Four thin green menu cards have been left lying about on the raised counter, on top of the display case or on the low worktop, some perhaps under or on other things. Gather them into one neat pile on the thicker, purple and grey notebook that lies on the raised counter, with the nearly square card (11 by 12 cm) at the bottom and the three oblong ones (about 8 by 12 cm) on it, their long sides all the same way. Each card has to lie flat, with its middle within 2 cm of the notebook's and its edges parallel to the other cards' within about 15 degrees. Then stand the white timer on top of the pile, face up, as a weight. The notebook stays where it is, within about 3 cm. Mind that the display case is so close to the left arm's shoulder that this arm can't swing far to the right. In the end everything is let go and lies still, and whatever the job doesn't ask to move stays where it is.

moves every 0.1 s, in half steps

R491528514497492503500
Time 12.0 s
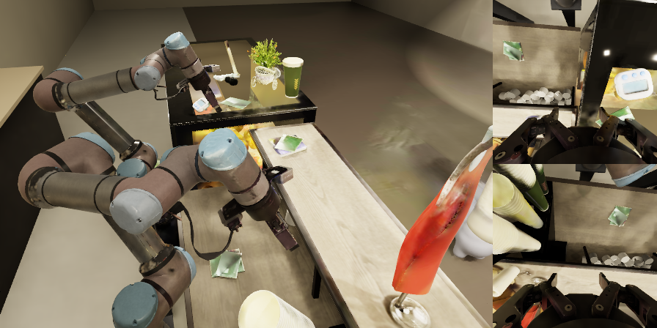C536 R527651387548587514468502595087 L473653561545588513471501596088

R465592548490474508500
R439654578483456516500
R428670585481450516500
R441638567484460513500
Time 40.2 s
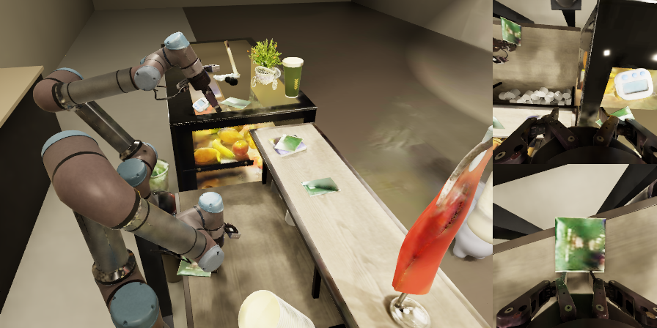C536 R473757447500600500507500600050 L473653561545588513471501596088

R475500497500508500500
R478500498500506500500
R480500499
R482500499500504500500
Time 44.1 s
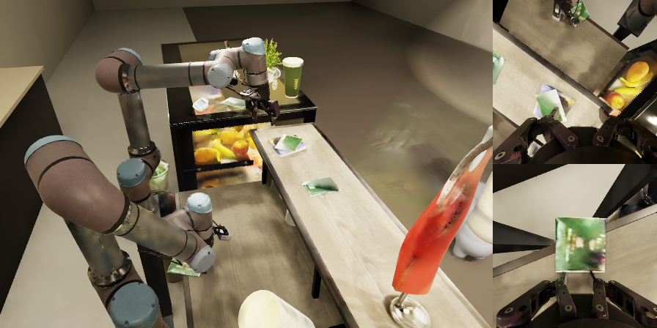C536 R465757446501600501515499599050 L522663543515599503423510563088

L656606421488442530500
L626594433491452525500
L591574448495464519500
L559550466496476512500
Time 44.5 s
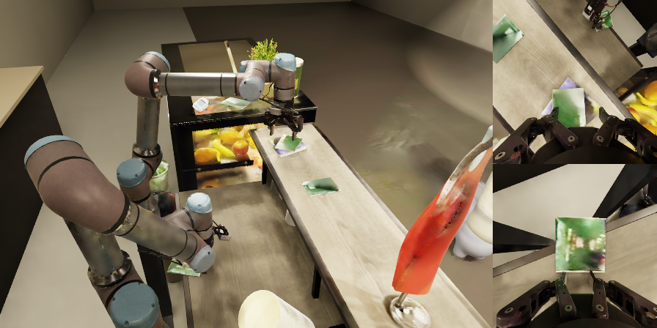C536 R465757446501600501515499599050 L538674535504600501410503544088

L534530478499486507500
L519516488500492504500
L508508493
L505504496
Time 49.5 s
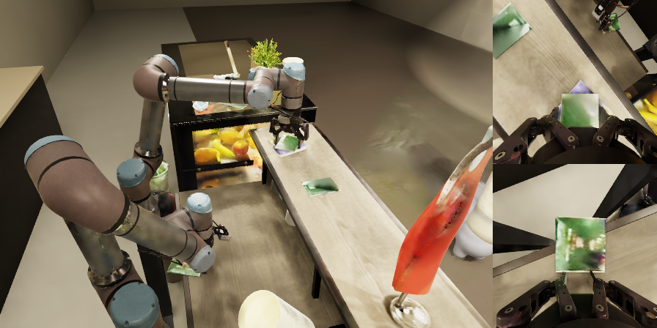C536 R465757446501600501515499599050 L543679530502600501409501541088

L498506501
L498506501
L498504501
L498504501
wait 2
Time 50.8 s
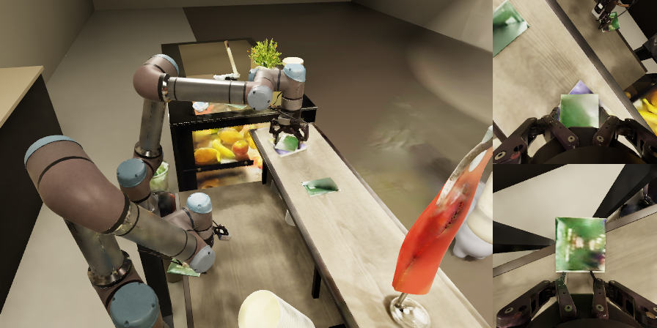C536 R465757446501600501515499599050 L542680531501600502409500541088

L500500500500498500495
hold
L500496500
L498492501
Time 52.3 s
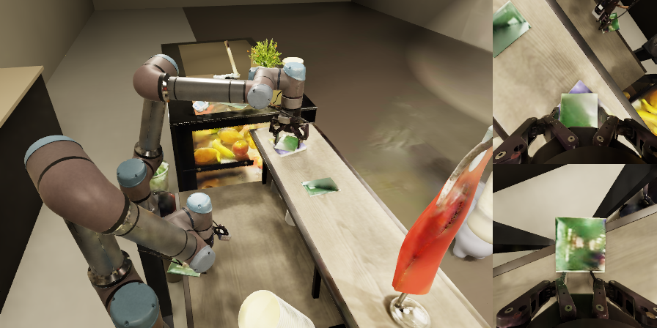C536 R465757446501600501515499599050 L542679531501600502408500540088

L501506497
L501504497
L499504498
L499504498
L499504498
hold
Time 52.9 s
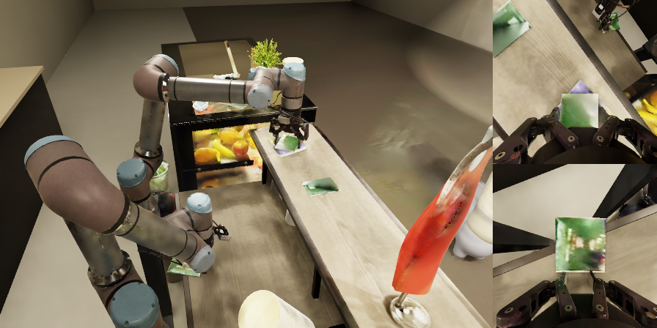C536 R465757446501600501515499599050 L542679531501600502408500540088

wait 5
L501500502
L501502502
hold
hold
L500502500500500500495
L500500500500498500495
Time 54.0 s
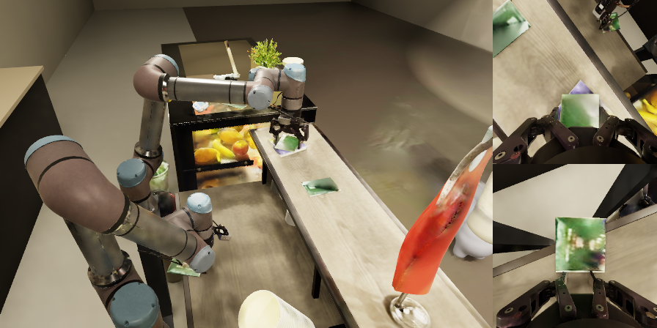C536 R465757446501600501515499599050 L543680531501600502408500540088

L500500500500498500460
L500500500500498500460
L498500501500500500460
L498496501500500500460
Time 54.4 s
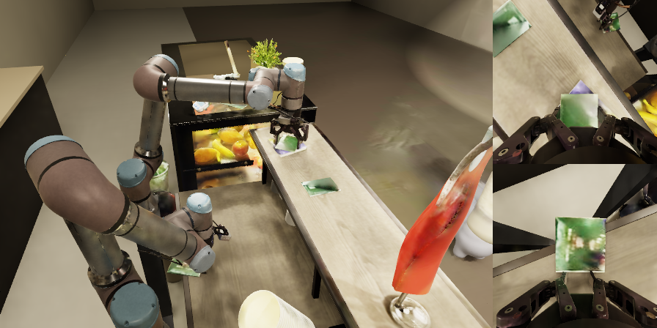C536 R465757446501600501515499599050 L542680531501600502408500540081

L496492501500500500460
L496492501500500500460
L496492501500500500460
L496492501
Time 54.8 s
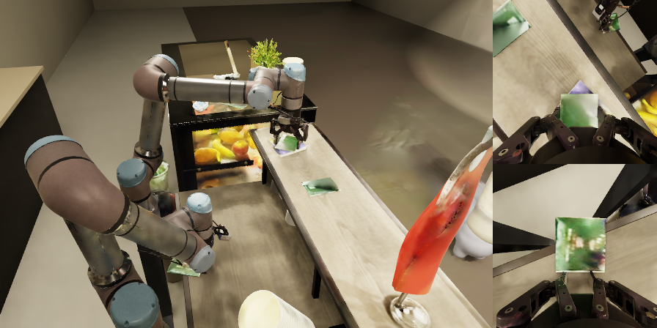C536 R465757446501600501515499599050 L542679531501600502408500540081

L498492501
L500494500
L500494500
L500482500
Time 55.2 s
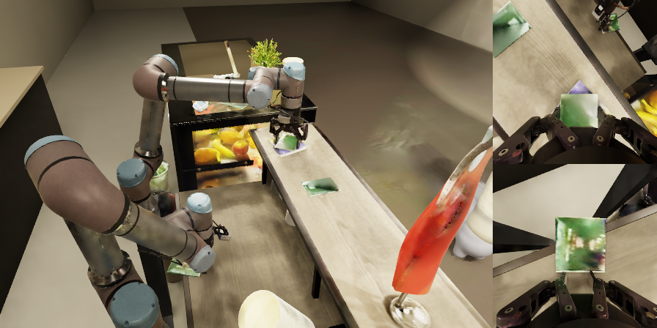C536 R465757446501600501515499599050 L542679531501600502408500540081

L500470500
L486444525498508501490
L473422552496516501490
L458408577496518501490
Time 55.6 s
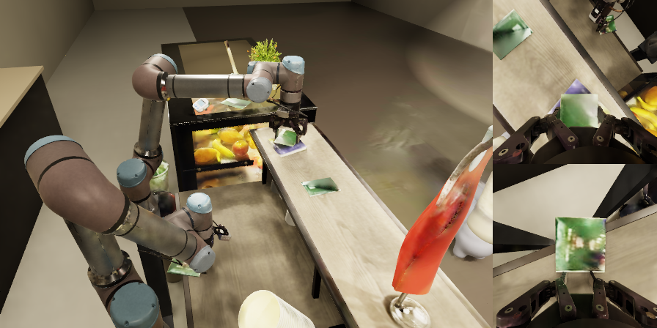C536 R465757446501600501515499599050 L541673533501600501409500542081

L448400596496516501490
L442398607498512501490
L439398612498506501490
L436398616
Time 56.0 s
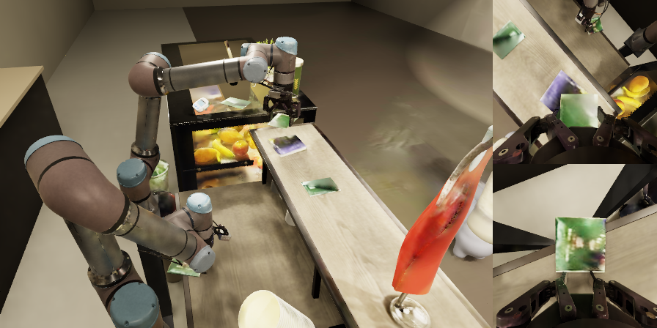C536 R465757446501600501515499599050 L534660546501600500412500547081

L435398618
L435400618
L435400618
L450424591
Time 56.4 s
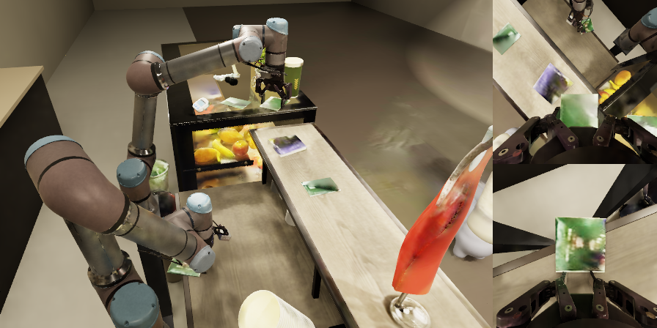C536 R465757446501600501515499599050 L526648560501600500412501547081

L466450561
L482474535
L492492518
L499500507
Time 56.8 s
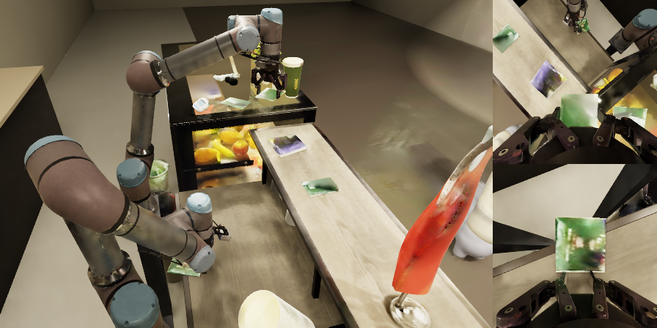C536 R465757446501600501515499599050 L523642566501600500412501547081

L501504504
L503504501
L502504499
L502504499
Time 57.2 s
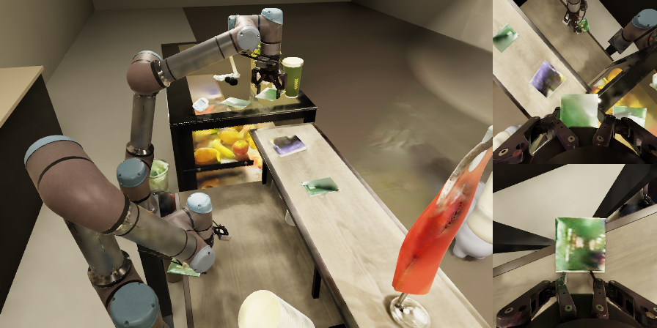C536 R465757446501600501515499599050 L523643566500600500412500547081

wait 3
R504498500
R508496499
R510490498
R514484499
R513458499500500500512
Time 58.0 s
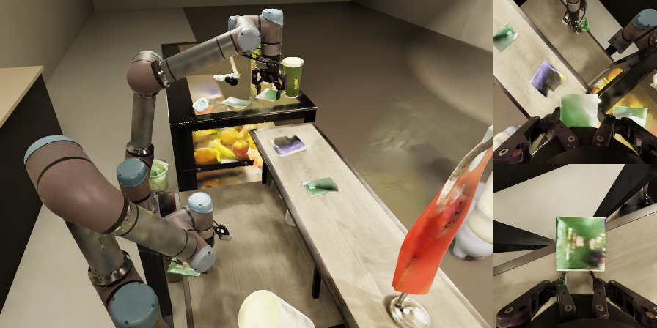C536 R466756446500600500515500599050 L523643566500600500412500547081

R509436501500500500512
R476416510494496496512
R440400517490490491512
R407394526481480484500
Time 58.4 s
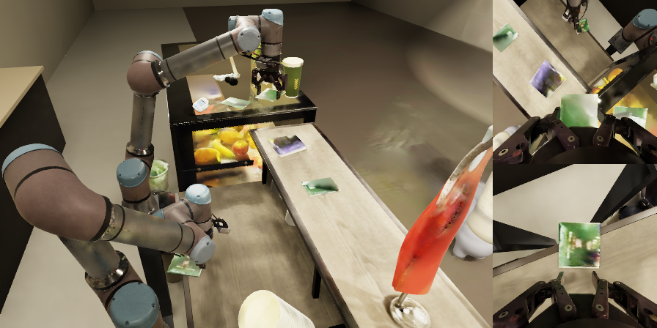C536 R464748447502600498513501599062 L523643566500600500412500547081

R387390530472472479500
R376390534466464475500
R370388535463460472500
R366388536460458469500
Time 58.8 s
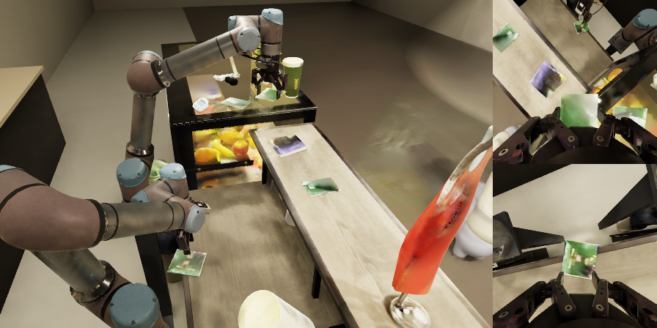C536 R449735451512598486500514599062 L523643566500600500412500547081

R364388537460456469500
R362390538459456467500
R362390538459456467500
R362390538459456467500
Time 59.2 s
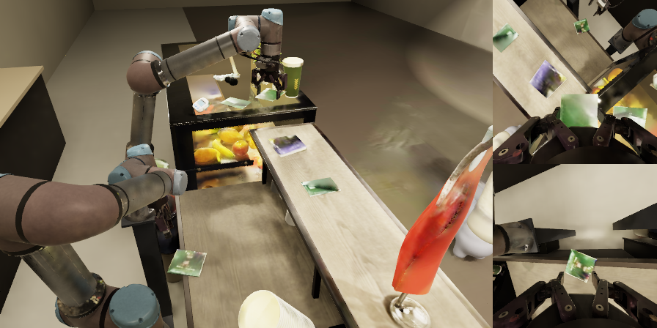C536 R433722455528592473486532594062 L523643566500600500412500547081

R362390538457456468500
R395414529469466476500
R428440520478476483500
R460464512487486490500
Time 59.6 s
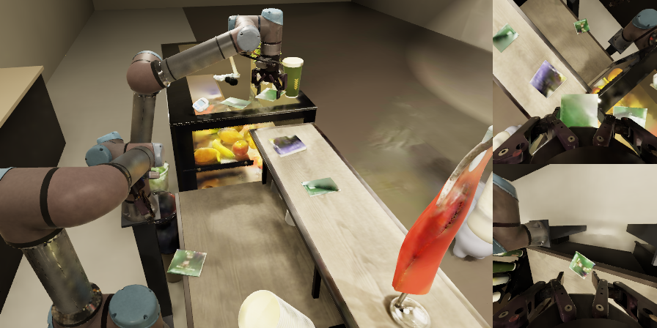C536 R420712459542584466476547585062 L523643566500600500412500547081

R479482506494494496500
R491490504
R496494501
hold
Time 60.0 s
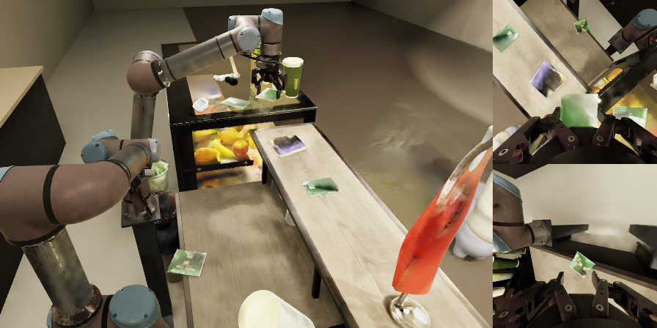C536 R418710460544583465475549584062 L523643566500600500412500547081

hold
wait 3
R505518496494494496500
R516556485478480483500
R529610469454460467500
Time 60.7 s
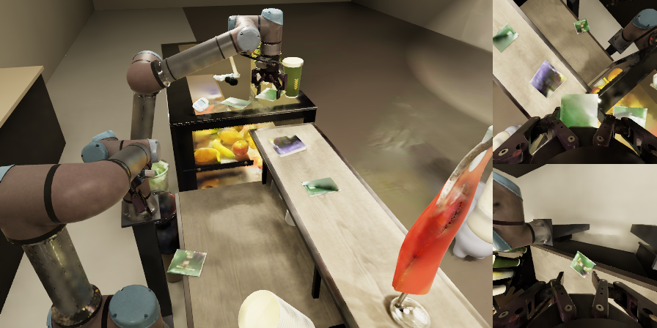C536 R419712459547581464474552582062 L523643566500600500412500547081

R542658453430436448500
R552690441409414433500
R556700437397396425500
R554690440395388426500
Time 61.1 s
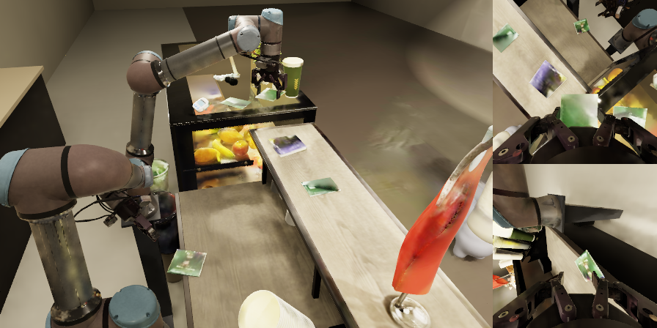C536 R424733453576552460470582550062 L523643566500600500412500547081

R544664448403394435500
R530624462422414451500
R518582476448442467500
R509548486468464480500
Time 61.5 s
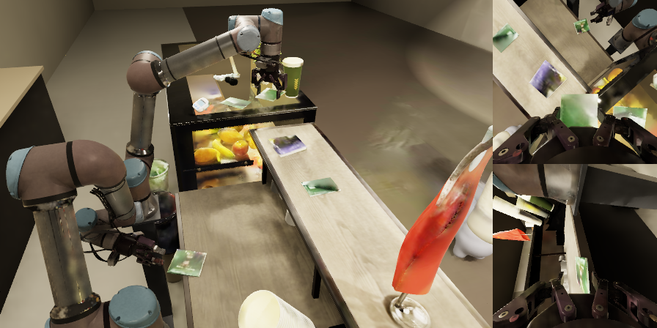C536 R429749448596522480480598509062 L523643566500600500412500547081

R503524492483482490500
R500512496491490495500
R499506498497496497500
hold
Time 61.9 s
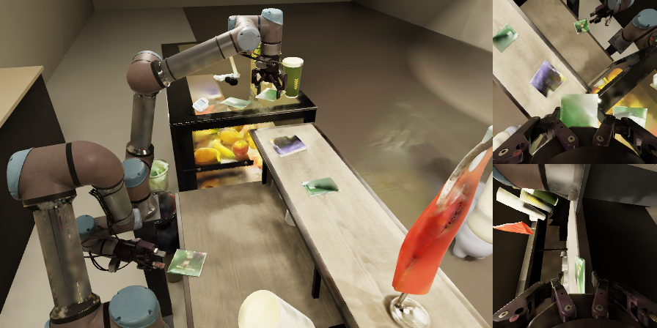C536 R429751447597518485483598503062 L523643566500600500412501547081

hold
hold
hold
hold
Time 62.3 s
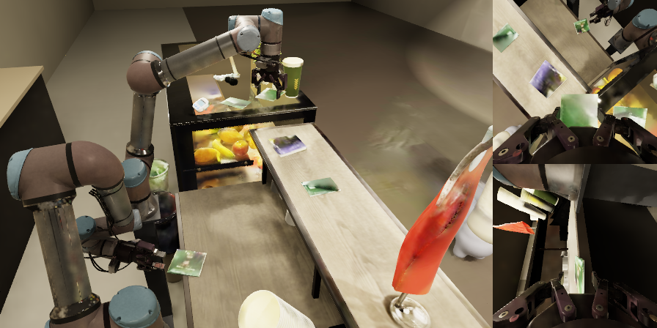C536 R429752447597517485483599503062 L523643566500600500412501547081

hold
R513500499
R525500497
R536500494
R543498494
R547498494
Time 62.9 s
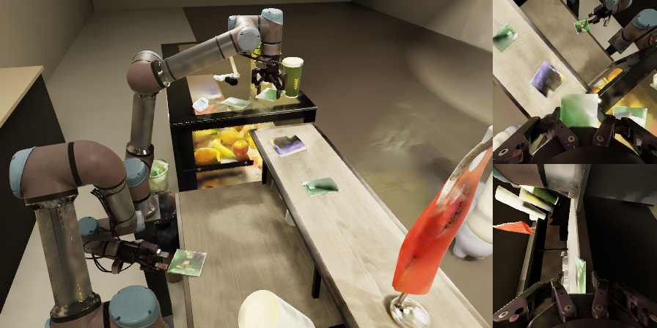C536 R433752446597517485483599503062 L523643566500600500412501547081

R545498495
R539498495
R533500496
R523500497500500500460
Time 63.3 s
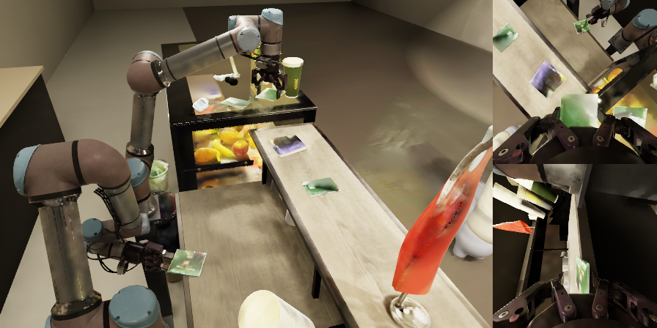C536 R437752446597517485483599503062 L523643566500600500412501547081

R516500498500500500460
R510500498500500500460
R506498500
R504498500500500500460
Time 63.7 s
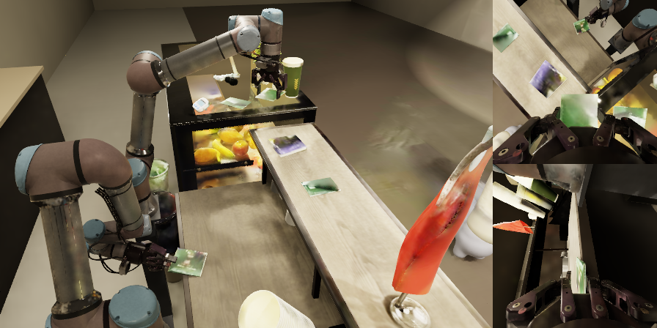C536 R439752445597517485483599502026 L523643566500600500412501547081

R503498501501500502469
R503500501501500502478
R500500500501500502478
R500500500500500500491
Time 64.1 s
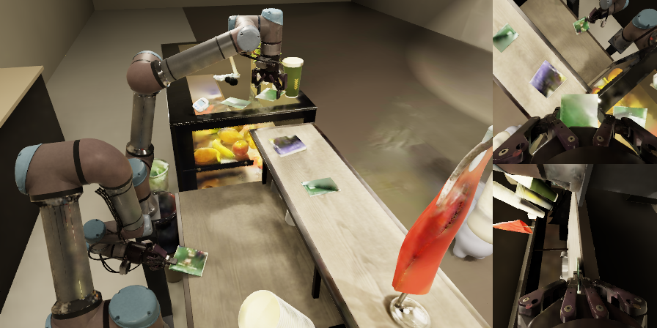C536 R439751445597517485483598503004 L523643566500600500412500547081

hold
R500480500
R500460500
R511418511502500516497
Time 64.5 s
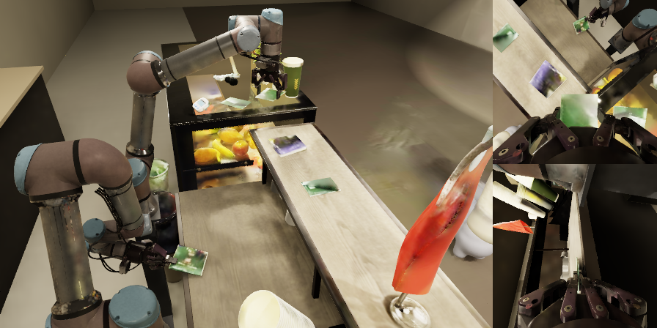C536 R439749446597518485483598503004 L523643566500600500412500547081

R522382523504500533497
R542358539506500547497
R558346552510500556497
R550378545507498545497
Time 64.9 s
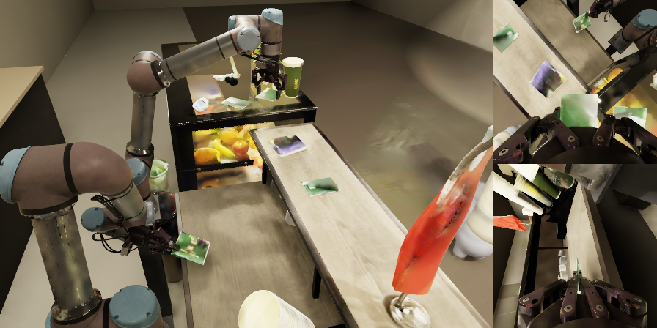C536 R443734450593534485466594505004 L523643566500600500412500547081

R559380552508498546497
R566378558509498548497
R577370568509498550497
R586360580510498552497
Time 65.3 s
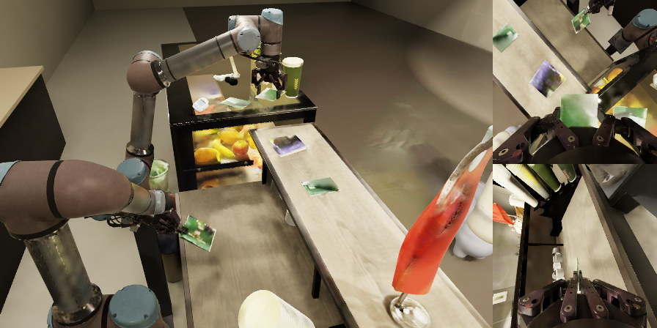C536 R451720456584552486448585508004 L523643566500600500412500547081

R569390565507498540497
R573386570504486526497
R578384572503474514497
R586374582501464508497
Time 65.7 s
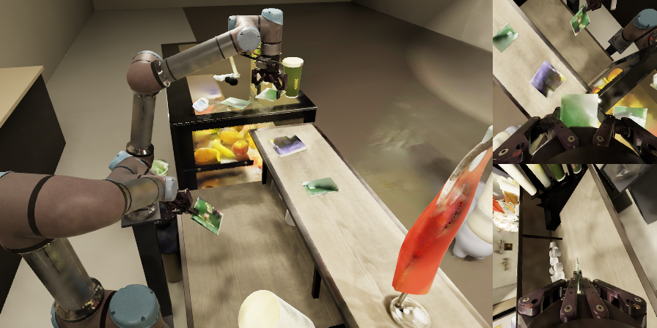C536 R460706465577564491437577507004 L523643566500600500412500547081

R596364589501458504497
R576392571500466500497
R578390572500464500497
R582386575501462497497
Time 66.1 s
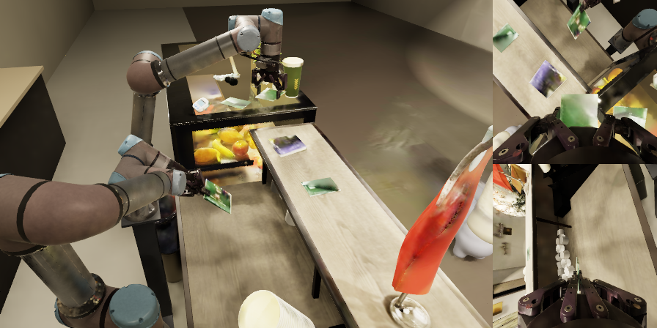C536 R470692474576565503435576497004 L523643566500600500412500547081

R592376584503458490497
R600366594504454483497
R579394574504464483497
R582392575504462479497
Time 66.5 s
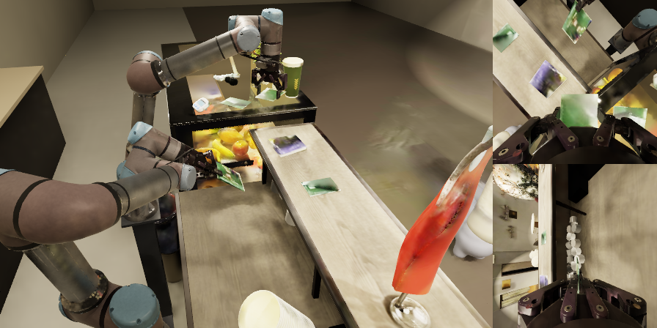C536 R481678484577561517440579487004 L523643566500600500412500547081

R585390578506462476497
R566414564505470481497
R548438545503478486497
R528464528503486490497
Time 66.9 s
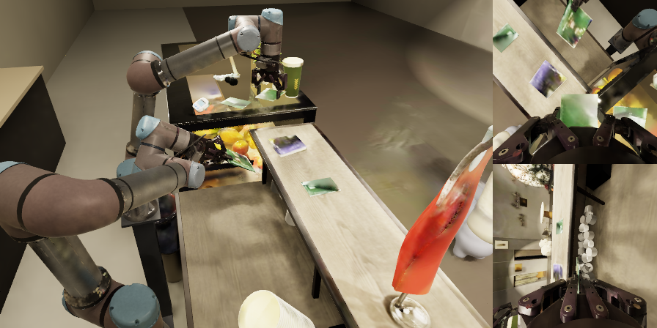C536 R489667492579554529449584481004 L523643566500600500412500547081

R515482516500494496497
R507492508
R504496505
R501498504
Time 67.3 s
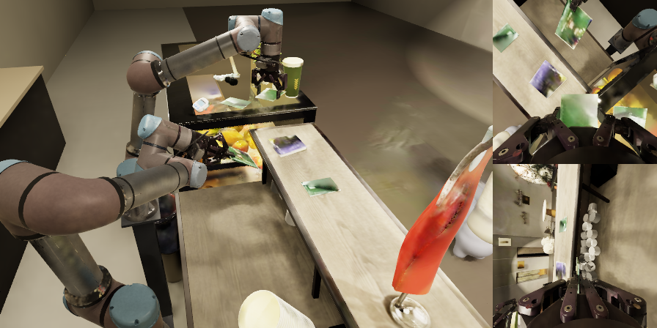C536 R490665493579553530451585481004 L523643566500600500412500547081

hold
hold
hold
hold
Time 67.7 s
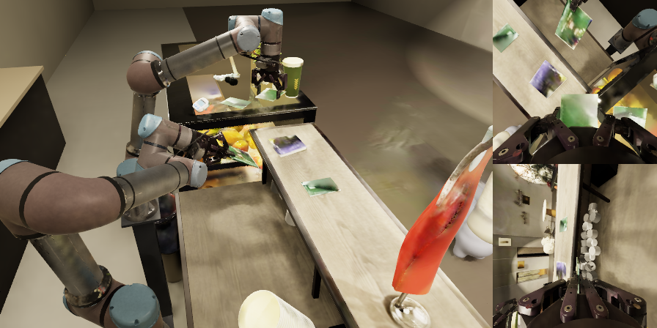C536 R490665493579553530451585481004 L523643566500600500412500547081

hold
hold
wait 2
R517494517
R566482564502500499497
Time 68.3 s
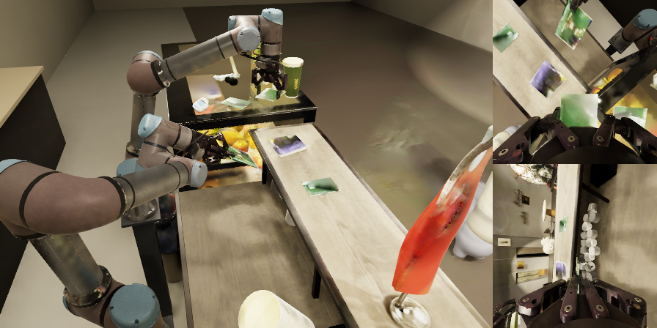C536 R491665494579553530450585481004 L523643566500600500412500547081

R640470623503500497497
R719464675505500491497
R694470651505500491497
R733480659504498490497
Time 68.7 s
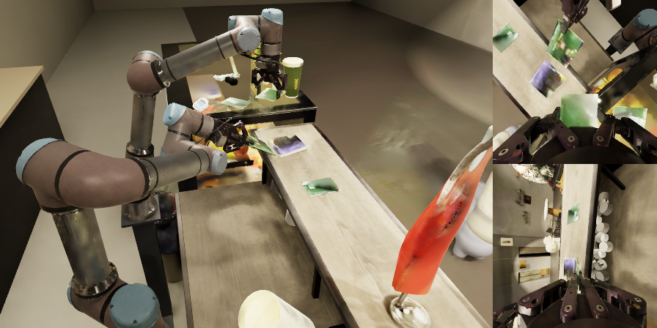C536 R510662510580551531452586482004 L523643566500600500412500547081

R674490612503498492497
R689498607503500492497
R665504585501500493497
R626504562
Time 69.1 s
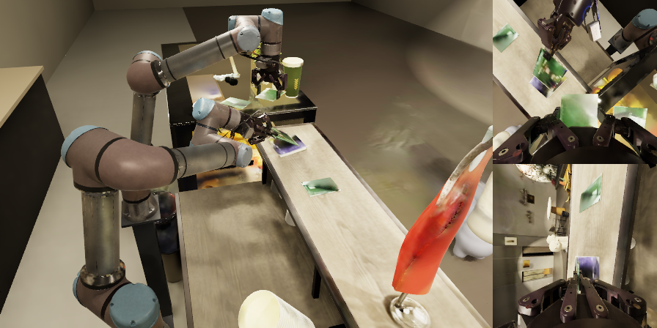C536 R531661524582548532455588483004 L523643566500600500412500547081

R585504539
R549502521
R525500509
R513500506
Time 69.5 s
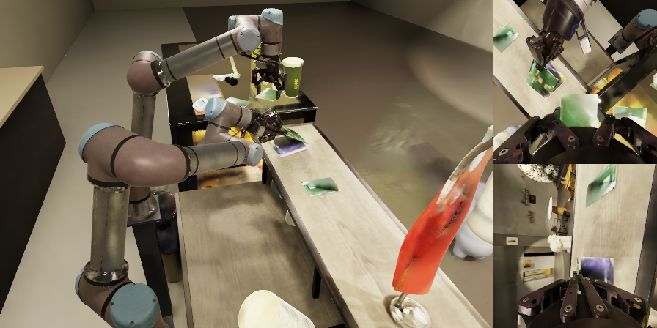C536 R539662527582547531456588483004 L523643566500600500412500547081

R507500501
hold
hold
R497500497
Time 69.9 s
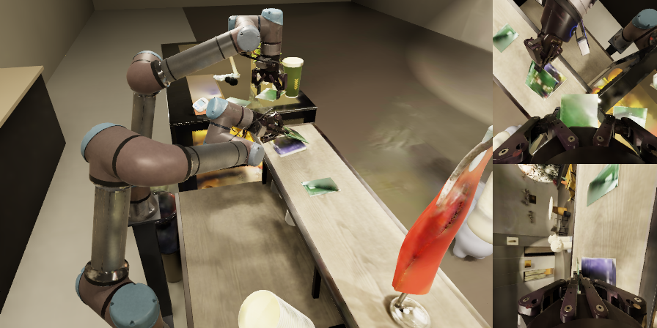C536 R540662528582547532456588483004 L523643566500600500412500547081

R495500498
R495500498
R495500498
R497498499
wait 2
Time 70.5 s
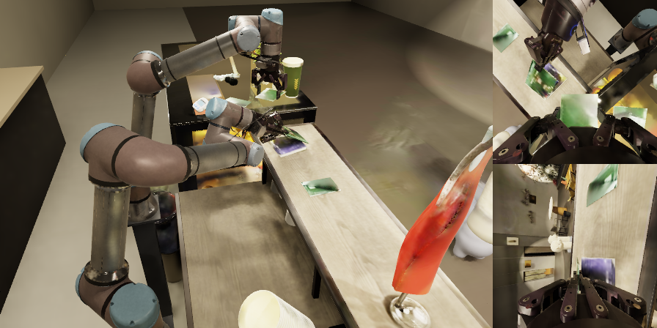C536 R540662527582547532456588483004 L523643566500600500412500547081

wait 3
R500510500
R499518498
R499522498
R500524500
R500518500500500500540
R500512500500500500540
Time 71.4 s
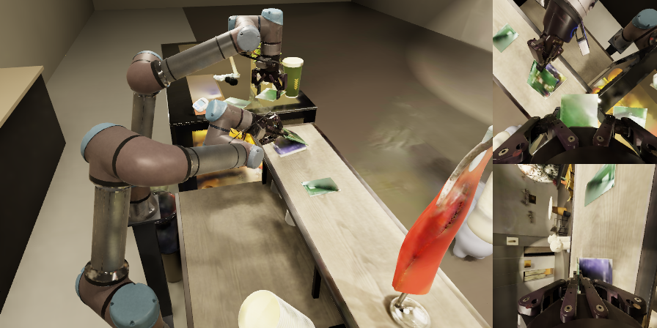C536 R540664527582547532456588483004 L523643566500600500412500547081

R500508500500500500540
R500506500500500500540
R501506502500500500540
R501504502500500500540
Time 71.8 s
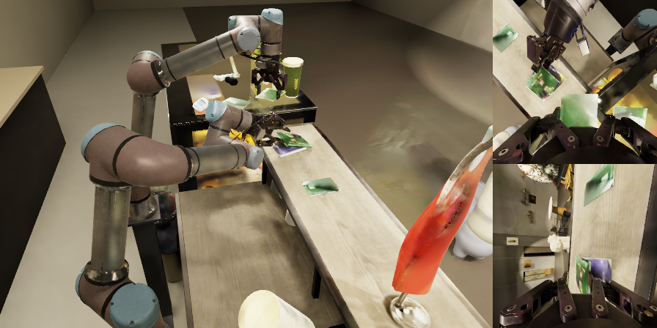C536 R540664527582547532456588483043 L523643566500600500412500547081

R501504502500500500540
R500502500500500500540
R500500500500500500532
R500500500500500500517
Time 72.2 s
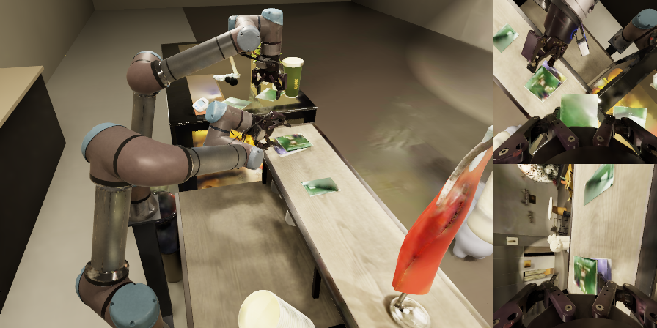C536 R540665527582547532456588483083 L523643566500600500412500547081

R500498500500500500506
R500498500500500500505
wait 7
R492490497
R484482493
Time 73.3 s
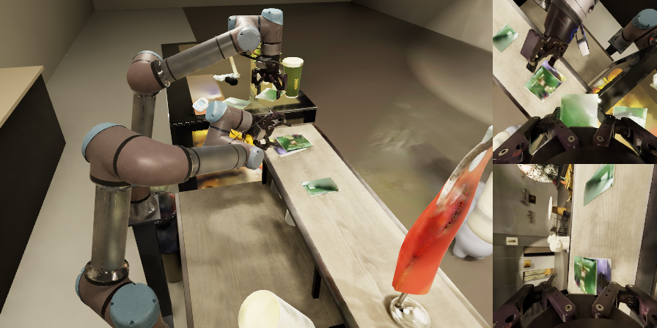C536 R539664527582547531456588483087 L523643566500600500412500547081

R484470493
R487460494
R498422484502506506500
R507384475506512509500
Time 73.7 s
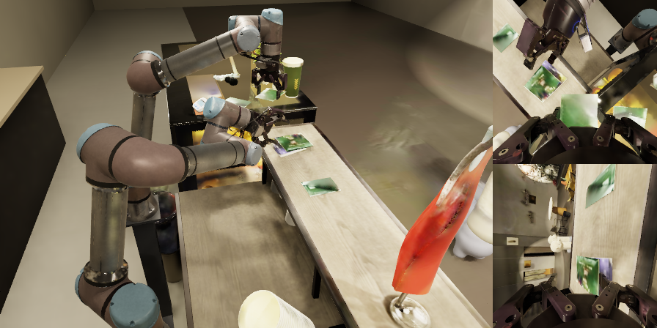C536 R538659526582548531455588483087 L523643566500600500412500547081

R507396475506512509500
R509420479505510507500
R505452485501506504500
R503476492
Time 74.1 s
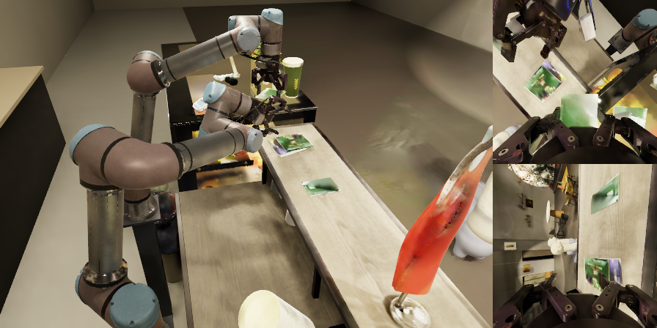C536 R539649524582550529452587487087 L523643566500600500412500547081

R502488495
R503494497
hold
hold
